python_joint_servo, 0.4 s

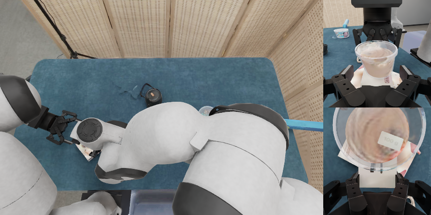R joints 33 27 26 -128 -28 164 -37, 273 272 62, 6 22 -97, 96 -29 -1, 56. L joints 15 38 30 -119 -39 74 134, 305 373 102, -27 -92 -27, -96 29 -1, 85. Camera 140 -3 854, 37 2 -93, 5 -100 0
right.servo_j([0.573, 0.476, 0.453, -2.241, -0.482, 2.861, -0.647])
right.gripper.move(0.056)
left.servo_j([0.263, 0.669, 0.524, -2.071, -0.673, 1.285, 2.334])
left.gripper.move(0.085)

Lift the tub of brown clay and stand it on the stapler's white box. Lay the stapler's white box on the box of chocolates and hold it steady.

right.servo_j([0.545, 0.445, 0.478, -2.270, -0.465, 2.859, -0.661])
right.gripper.move(0.085)
left.servo_j([0.262, 0.354, 0.725, -2.212, -0.615, 1.436, 2.134])
